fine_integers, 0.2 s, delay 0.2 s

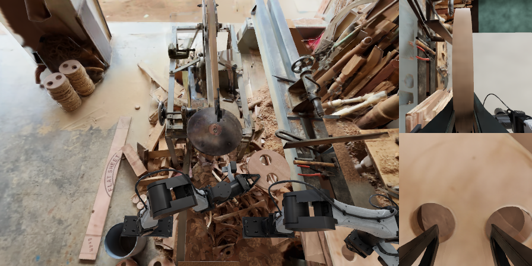R -57 -514 101, -16 -16 -97, -61 79 -4, 62. L 172 -193 96, 45 -89 -2, 1 -2 100, 15. Camera -89 41 923, 49 0 -87, 1 -100 1
-5703,-51376,10122,9425,-27804,1566,6191,17201,-19284,9557,15592,3740,3576,1477

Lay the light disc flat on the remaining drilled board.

-1672,-50629,14775,10626,-26854,1393,6162,17185,-19291,9535,15593,3737,3571,0
